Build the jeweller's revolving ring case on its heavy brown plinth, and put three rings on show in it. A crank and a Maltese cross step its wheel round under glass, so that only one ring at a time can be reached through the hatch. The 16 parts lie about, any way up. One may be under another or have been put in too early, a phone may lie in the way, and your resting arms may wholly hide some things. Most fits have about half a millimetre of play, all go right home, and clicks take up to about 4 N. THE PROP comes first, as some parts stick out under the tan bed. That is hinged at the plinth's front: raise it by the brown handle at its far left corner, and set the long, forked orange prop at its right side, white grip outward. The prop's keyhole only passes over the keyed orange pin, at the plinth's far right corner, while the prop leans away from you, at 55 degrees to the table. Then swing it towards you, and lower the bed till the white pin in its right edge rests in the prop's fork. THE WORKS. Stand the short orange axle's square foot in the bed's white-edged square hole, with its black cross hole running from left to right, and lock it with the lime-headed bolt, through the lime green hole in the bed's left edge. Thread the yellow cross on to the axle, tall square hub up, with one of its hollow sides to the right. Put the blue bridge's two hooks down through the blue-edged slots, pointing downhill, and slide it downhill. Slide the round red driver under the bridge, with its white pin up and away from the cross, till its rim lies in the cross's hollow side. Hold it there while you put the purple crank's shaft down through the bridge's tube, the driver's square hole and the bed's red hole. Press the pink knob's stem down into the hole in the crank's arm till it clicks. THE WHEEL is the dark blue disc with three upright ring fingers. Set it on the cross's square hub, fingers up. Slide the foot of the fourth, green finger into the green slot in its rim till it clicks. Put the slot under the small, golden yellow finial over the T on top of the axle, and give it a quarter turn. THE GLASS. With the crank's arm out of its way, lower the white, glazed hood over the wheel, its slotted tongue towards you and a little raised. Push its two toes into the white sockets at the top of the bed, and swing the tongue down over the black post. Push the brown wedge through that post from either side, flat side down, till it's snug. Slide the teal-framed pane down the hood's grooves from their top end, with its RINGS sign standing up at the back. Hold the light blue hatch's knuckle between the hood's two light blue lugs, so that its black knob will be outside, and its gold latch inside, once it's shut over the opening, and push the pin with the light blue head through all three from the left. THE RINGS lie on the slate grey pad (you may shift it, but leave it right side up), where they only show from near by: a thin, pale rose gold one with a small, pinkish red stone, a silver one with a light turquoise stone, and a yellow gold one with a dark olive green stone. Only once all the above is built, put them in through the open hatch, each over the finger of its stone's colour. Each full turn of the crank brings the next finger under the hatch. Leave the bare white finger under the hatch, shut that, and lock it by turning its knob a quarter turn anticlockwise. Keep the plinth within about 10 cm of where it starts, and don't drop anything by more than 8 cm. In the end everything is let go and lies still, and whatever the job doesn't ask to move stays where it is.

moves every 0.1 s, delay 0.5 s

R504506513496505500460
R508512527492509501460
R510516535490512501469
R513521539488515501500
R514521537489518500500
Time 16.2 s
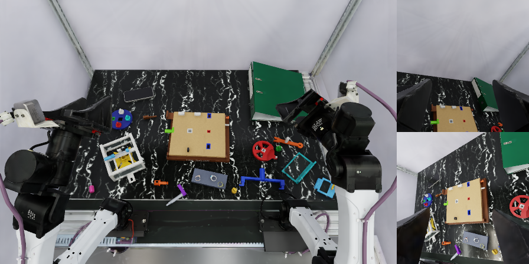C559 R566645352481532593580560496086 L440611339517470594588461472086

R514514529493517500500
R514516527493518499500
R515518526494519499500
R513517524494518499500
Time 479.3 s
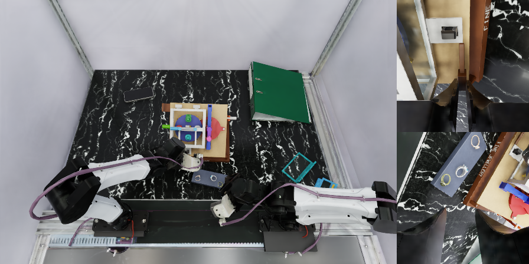C559 R527718325442573537455434560040 L474730358529580553493557418010

L511490506
L511490506
L512490506
L512490507502501498490
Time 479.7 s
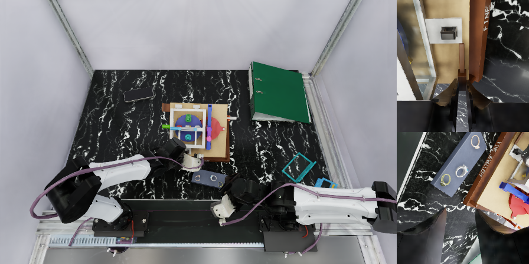C559 R527718325442573537455434560040 L474730358528580554493557418010

L513490507502501497490
L514490507502501497490
L515490506502501497490
L514490506502501497490
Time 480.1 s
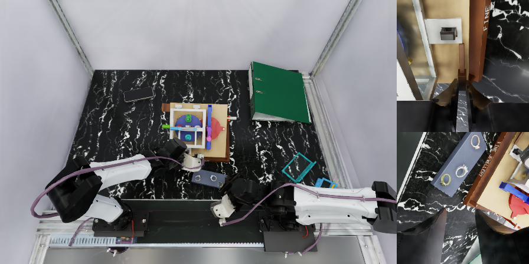C559 R527718325442573537455434560040 L474730357527580554493557418010

L514490506502501496490
L514490507502502495490
L514490507502502495490
L514490507502502495490
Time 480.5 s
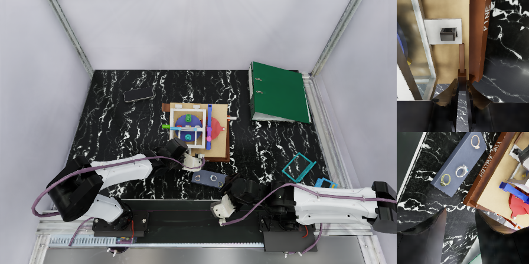C559 R527718325442573537455434560040 L474730358525580554493557418010

L514490506502502495490
L514490506502502495490
L514491506502502495490
L514491506503502495490
L513491506503502494490
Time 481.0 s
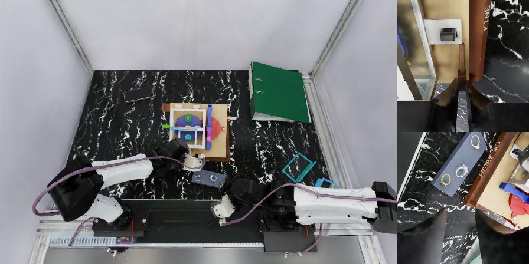C559 R527718325442573537455434560040 L474730358524581554492557418010

L513491506503502494490
L513491506503502494490
L513491506503501494490
L513492506503501494490
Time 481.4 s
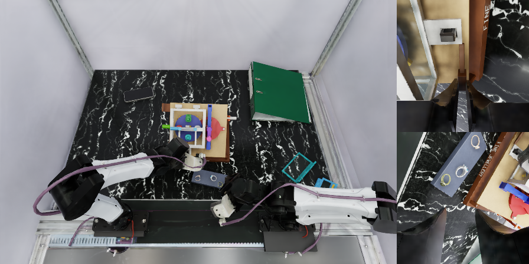C559 R527718325442573537455434560040 L474730358523581553492556418010

L513492506503502494490
L513492506503501494490
L513492506503501494490
L513492506503501494490
L512492505503501494490
L512492505503501494490
L512492505503501494490
L512492505503501494490
L512492505503501494490
L512492505503501495490
L512492505503501494490
L512492505503501495490
L512492505503501495490
L512492505503501494490
L509493505503502494490
L506493504503502494490
L503494503503502493490
L500495503503503493490
L498495502503503493490
L496496500503503494490
L496498497502503496490
L496500495500503498490
L488503496
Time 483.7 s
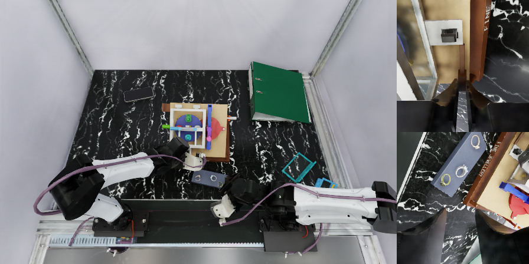C559 R527718325442573537455434560040 L474730358524581553492556418010

L488502496
L489502496
L490501496500501503490
L491501496500501503490
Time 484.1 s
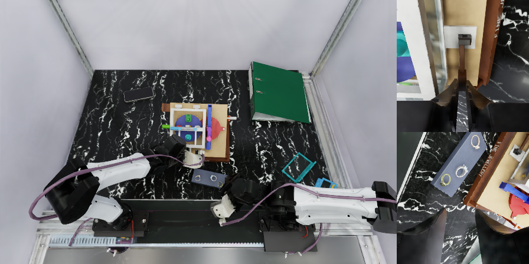C559 R527718325442573537455434560040 L477727360532577555496559420010

L491501496500501503490
L492501497
L492501497
L493501497
L494501497
L495501497
L495501497
L496501497
L495501497500501503490
L496501497500501503490
L495501497500501503490
L495501497500501503490
L495501497500501503490
L495501497500501503490
L496501497
L495501497
L495501497
L496501497
L496502497
L496502497
L496503498
L496503498
L496504498
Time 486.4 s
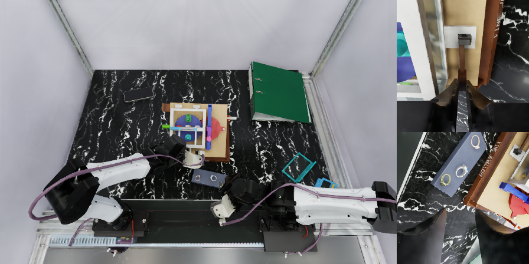C559 R527718325442573537455434560040 L477727359532577555495560420010

L496504498
L496505498
L496505498
L496506498
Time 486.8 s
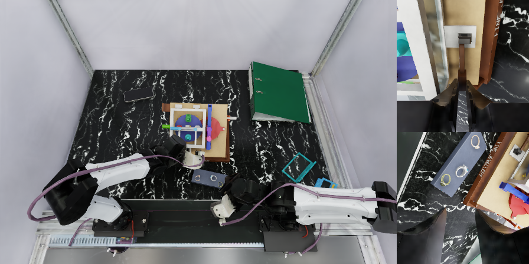C559 R527718325442573537455434560040 L476726359532577556494560420010

L496507499498499502490
L495507499498499502490
L495508499498499502490
L495509499498499502490
L495509499497498502490
L496509499497498502490
L497509499497499502490
L497509499498499502490
L498509499498499502490
L498509499497499502490
L499509499497499502490
L500509499497499502490
L500509499498499502490
L501509499498499502490
L502509499497499502490
L503509498497499502490
L504509499497499502490
L504508499497499502490
L504508499497499501490
L503506499497499500490
L502505499498498500490
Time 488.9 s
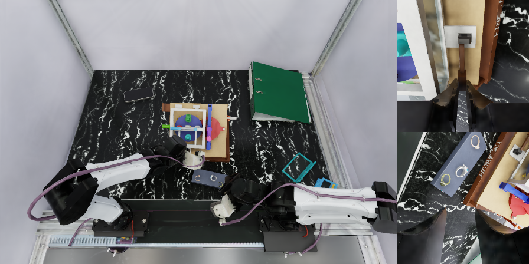C559 R527718325442573537455434560040 L476726359531577556493560421010

L502505499497498500490
L501505499
L500504499
L497503499
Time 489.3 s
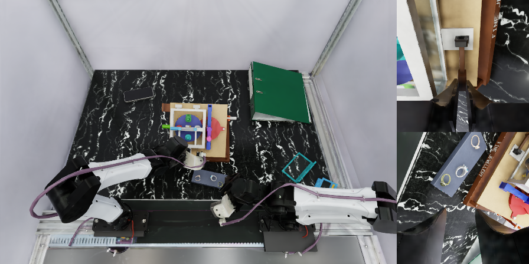C559 R527718325442573537455434560040 L477727359530578555492560420010

L495503499
L495503499
L495503499
L495503499
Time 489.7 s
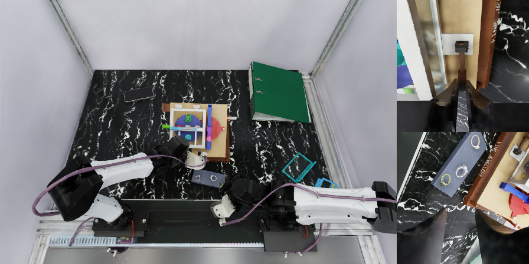C559 R527718325442573537455434560040 L479727359531578555493559420010

L495503499
L497503499
L499503499499500503490
L500503499498499504490
L500503499498499504490
L500502499498499504490
L501502500499500504490
L503502500499500504490
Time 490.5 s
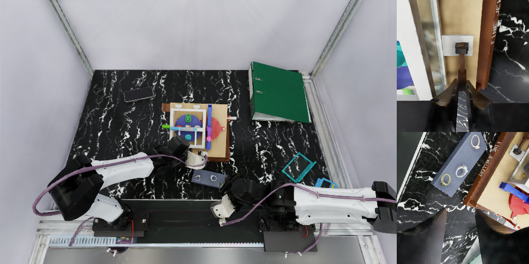C559 R527718325442573537455434560040 L479728359531578554494559419010

L504502500500501504491
L505502500501502503491
L506502500501503502491
L507502500501503501490
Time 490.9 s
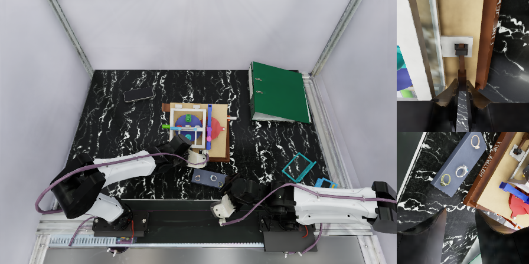C559 R527718325442573537455434560040 L479728359529580553496557418010

L508502500
L510502500
L511502500500503500490
L513501500500504499490
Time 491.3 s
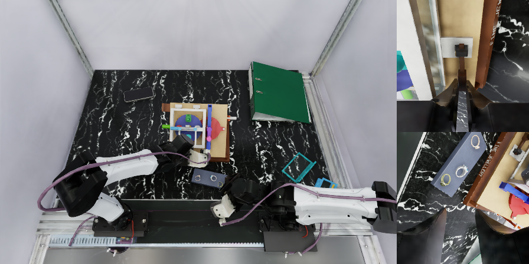C559 R527718325442573537455434560040 L480728359526581553496556417010

L515501500500504498490
L517500500501505497491
L518499500501505496491
L520499501501506495490
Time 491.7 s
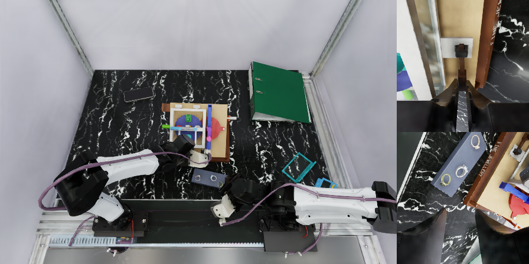C559 R527718325442573537455434560040 L480728359524581553496556417010

L522498501501506494491
L524497501501507494491
L525497501501507493490
L525497501501507493490
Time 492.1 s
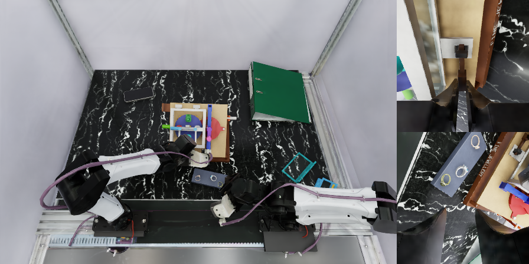C559 R527718325442573537455434560040 L480728359523581554496556417010

L525497501501507493491
L525497501501507493491
L525497501501507493491
L525497501501507493491
L525497501501507493491
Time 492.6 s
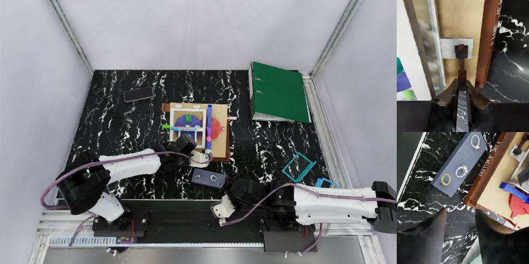C559 R527718325442573537455434560040 L480728359522581554496556417010

L525497501501507493491
L525497501501507493491
L525497501501507493491
L525497501501507492491
L525497501501507492491
L525497501501507492491
L525497501501508493491
L500500500500500500490
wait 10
L500501501501502499490
L499501502502504497490
L499502503503505497490
L500503502503506496490
L501502502502506496490
L501502501502504497491
L502502501501504498491
L502502501501503498491
L503502501501503498491
L504502501501503498491
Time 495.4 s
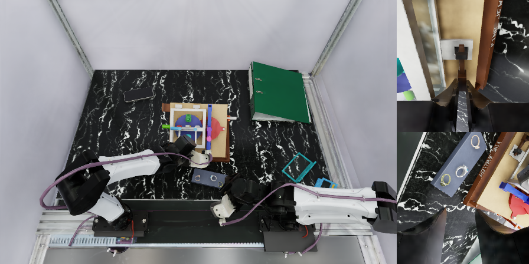C559 R527718325442573537455434560040 L480728359525580554495557418010

L505502500501503498491
L505502500501503498491
L506502501501503499491
L506502501501503499491
L507502501501503499491
L508502501501503499491
L509501501
L510501501
L510501501
L509501501
L509501501
L509501501
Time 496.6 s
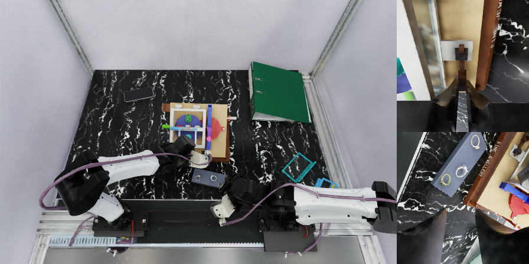C559 R527718325442573537455434560040 L480728359525580555495557418010

L509501500
L509501501
L509501501
L509501501
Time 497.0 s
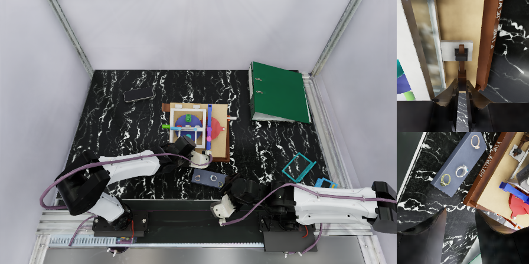C559 R527718325442573537455434560040 L481728359525580555495558419010

L509501500
L509501500
L509501501
L509501501500503498491
L509501501500502498491
L510500501
L510498501
L511497501
L512497501500503498491
L513496501501503497491
L514496501501503497491
L515496501501504496491
L515495501501504496491
L514495501501504496491
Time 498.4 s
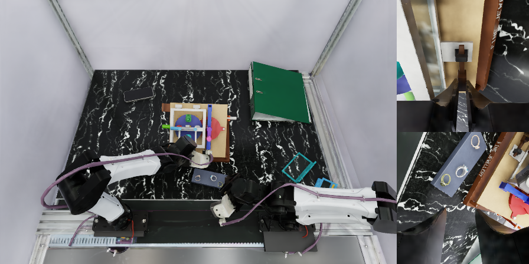C559 R527718325442573537455434560040 L481728359524580555495557418010

L515495501501504496491
L515495501501504496491
L515495501501504495491
L514495501501504496491
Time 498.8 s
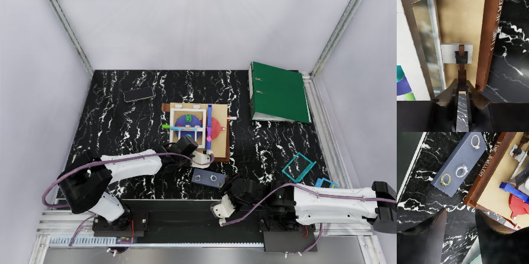C559 R527718325442573537455434560040 L481728359524580555495557418010

L513495502501504496491
L512495502501504496491
L512495502501504496491
L511495502501504496491
L511495502501504496491
L511495502501503496491
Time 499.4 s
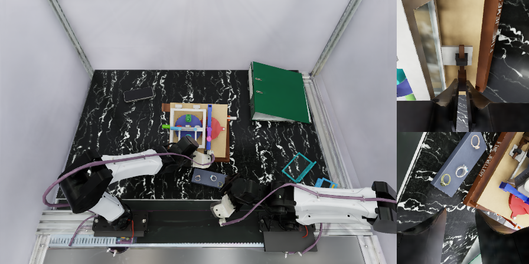C559 R527718325442573537455434560040 L482728359524580555495557418010

L511495502501503496491
L511495502501503496491
L511495502501503496491
L511495502501503496491
L511495502501503496491
L511495502501503496491
L511495502501503496491
L512496502501503496491
L513496502500503496491
L514496502500503497491
L515497502499503497491
L516497502500503497491
L516497502500504497491
L517497502501505497491
L518497502501505496491
L518497502501505496491
L519497502501505496491
L519497502501505496491
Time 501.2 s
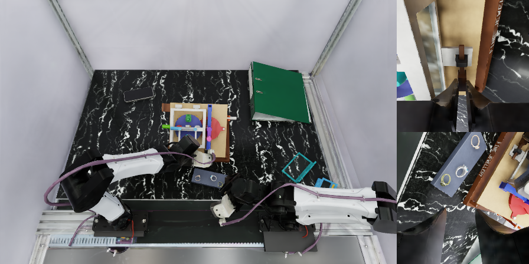C559 R527718325442573537455434560040 L483728359523581554496556417010

L519497502501505496491
L519497502501505495491
L519497502501505495491
L519497502501505495491
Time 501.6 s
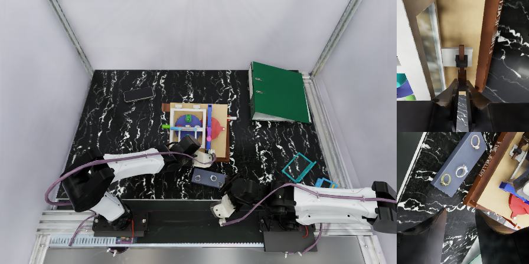C559 R527718325442573537455434560040 L483728359522581554496556417010

L519497502501505495491
L519497502501505495491
L519497502501505495491
L518497502501505495491
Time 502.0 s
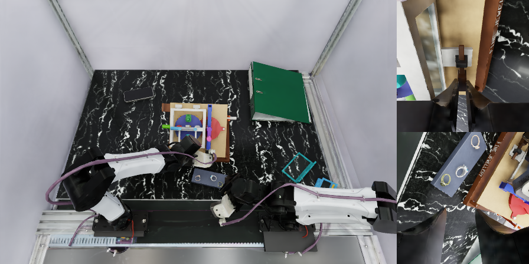C559 R527718325442573537455434560040 L483728359521581554496556417010

L518497502501505494491
L519497502501505494491
L519497502501505494491
L519497502501505494491
L518497501500506494491
L516497501500507494491
L516498501500507493491
L516498501500507493491
L516499502500506494491
L517499503500505496491
L517498504500504497491
L517496505500504497491
L517496504500505496491
L516495504500507494491
L516496503501507493491
L516497503501507494491
L516497503501507494491
L516497503501507494491
L516497502501507494491
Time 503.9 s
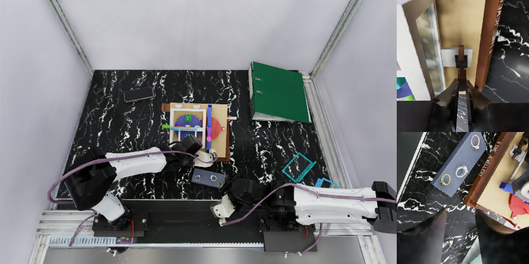C559 R527718325442573537455434560040 L483728359520582554496555417010

L516497503501507494491
L516497503501507494491
L516497503501507494491
L516497503501507494491
L516497503501507494491
L516497503501507494491
L516497503501507494491
L516497503501507494491
L516497503501507494491
L516497503501507494491
L509499501502504497514
L503500500503501500507
L503500500503501500506
L503498504505500499500
L499498504506499499500
L495498504508499498500
L490499504509499498500
L485499504510499498500
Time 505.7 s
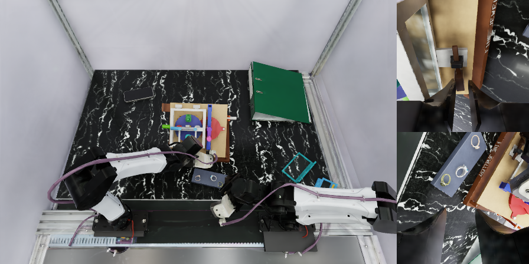C559 R527718325442573537455434560040 L483729358520583552495554416017

L479499503507497500500
L471499503506494503500
L464500503504491506500
L460502503504490507500
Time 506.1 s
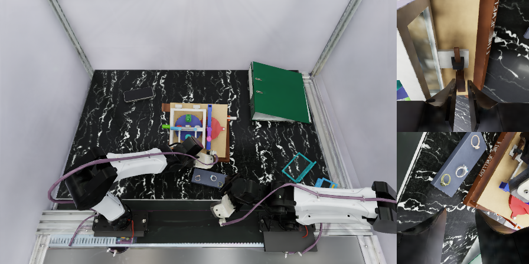C559 R527718325442573537455434560040 L484729359521581554494556418016

L457502504503489507500
L454503504503489507500
L455504504502488508500
L456505504503487509500
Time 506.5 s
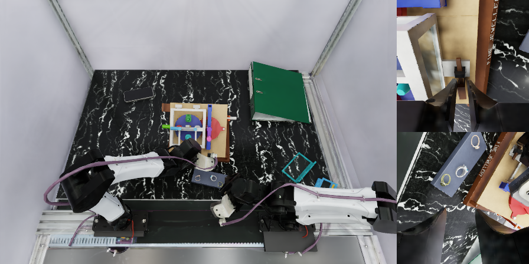C559 R527718325442573537455434560040 L487728358531577555492560420016

L459505504503487509500
L459505504503487509500
L459505504503487509500
L459505504503487509500
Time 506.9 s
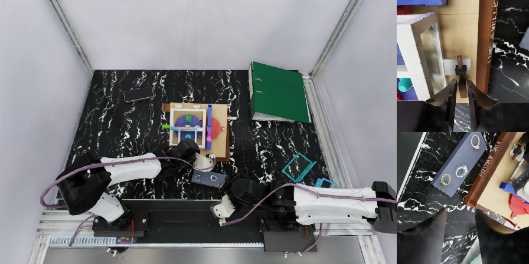C559 R527718325442573537455434560040 L486727358534576555492561421016

L463504504503488509500
L472502502502490508500
L480501502502492507500
L485501501501494505500
L490501500501496503500
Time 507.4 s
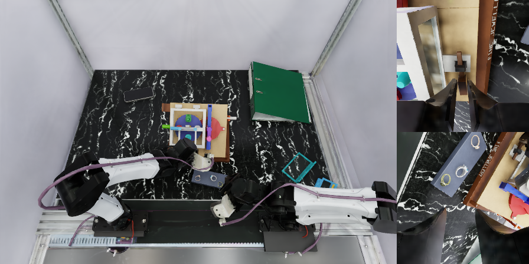C559 R527718325442573537455434560040 L484728358533576556493561421016

L495501499
L499501498
hold
L503501499
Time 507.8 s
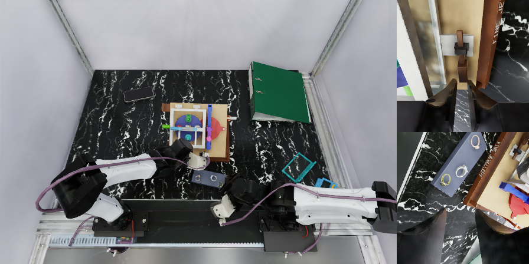C559 R527718325442573537455434560040 L478728360525577559495562422016

L503501499
L503501499
L503500499
L503500499
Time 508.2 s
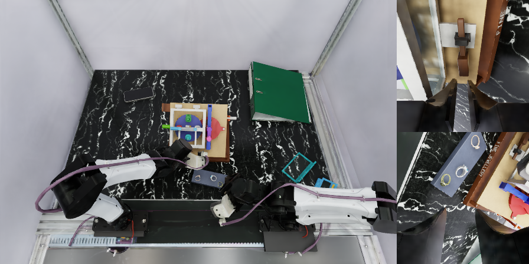C559 R527718325442573537455434560040 L476728360521577561496563422016

L503500499
L502500499
L502501500
L502500500499501500489
L502500500500501500489
L501500500500501500493
hold
L500500501500500500505
L501500500500500500505
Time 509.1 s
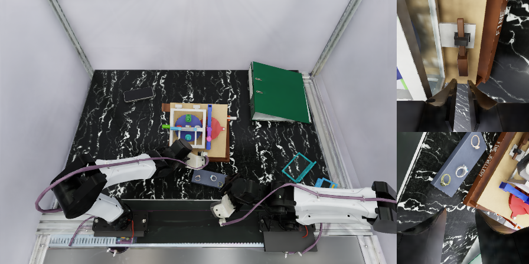C559 R527718325442573537455434560040 L476728360521577560496562422014

L502500500500500501505
L503500500500500501505
L504500500
L505499501
L505499501
L505499502
L506498503
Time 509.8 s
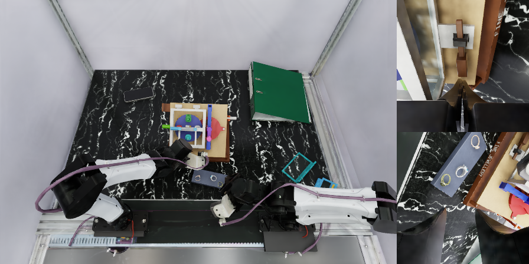C559 R527718325442573537455434560040 L476728359521577560496562422000

L507497504501498499500
L508496505
L508495505501498498500
L509494506502498497500
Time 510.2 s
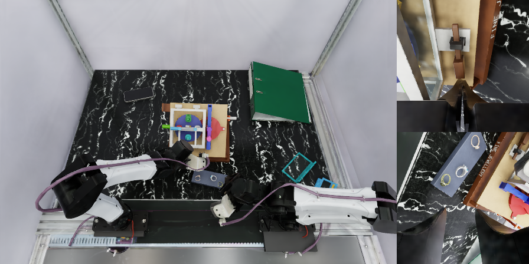C559 R527718325442573537455434560040 L477729358522577559494562422001

L511493506502499497500
L512493506502499496500
L514492506502500495500
L516492506502500495500
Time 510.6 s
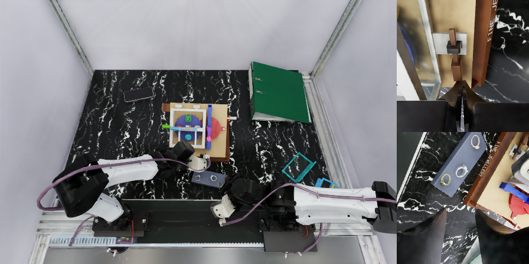C559 R527718325442573537455434560040 L478729358522578559494561421001

L517492506502500494500
L517491507502500494500
L516492507502500494500
L515492507502500494500
L515492507502500495500
L515492507502500495500
L515492507502500495500
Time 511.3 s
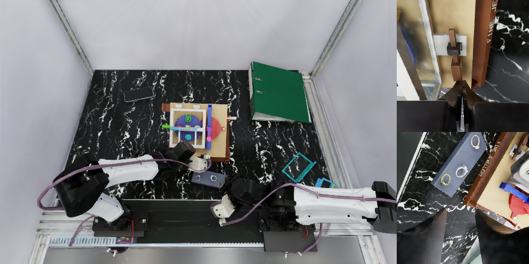C559 R527718325442573537455434560040 L478729358522577559494562422001

L514493506502500495500
L514493506502500494500
L513493506502501494500
L513493506502501494500
L514493506502501494500
L514493506502501494500
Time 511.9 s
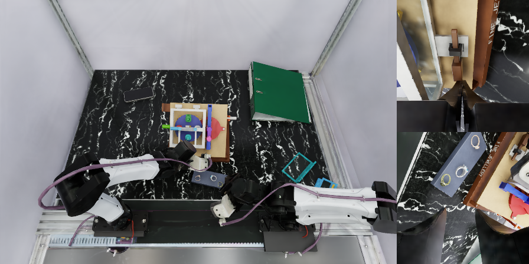C559 R527718325442573537455434560040 L479729358521578559494562421001

L513493506502501494500
L514493506502502494500
L513493506502502494500
L514493506502502494500
R506496509498508501500 L509494504502501496500
